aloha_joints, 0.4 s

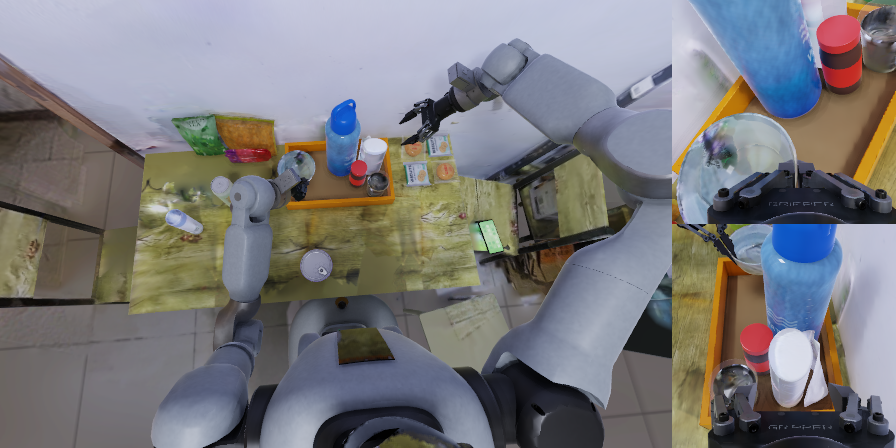R joints -140 -59 66 56 76 6 -63, 613 -205 233, 5 57 -82, 100 -8 0, 69. L joints 56 -79 -22 -105 55 42 78, 532 91 120, 48 -38 -79, -83 -50 -27, 4. Camera 160 34 957, 25 -3 -97, -8 -100 1
[0.973, -1.379, -0.387, -1.827, 0.955, 0.725, 1.366, 0.04, -2.439, -1.025, 1.152, 0.977, 1.319, 0.112, -1.099, 0.68]

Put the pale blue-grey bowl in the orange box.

[0.894, -1.454, -0.376, -1.712, 1.003, 0.724, 1.316, 0.00, -2.439, -1.025, 1.152, 0.977, 1.319, 0.112, -1.099, 0.68]
